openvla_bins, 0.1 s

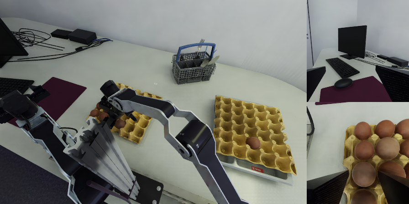R -197 78 664, -47 37 80, 41 -71 57, 50. L -514 -29 534, -76 -50 41, 65 -61 45, 88. Camera 627, 0 -62 -79

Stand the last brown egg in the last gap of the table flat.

129 126 127 128 128 128 167 128 128 128 128 128 128 255
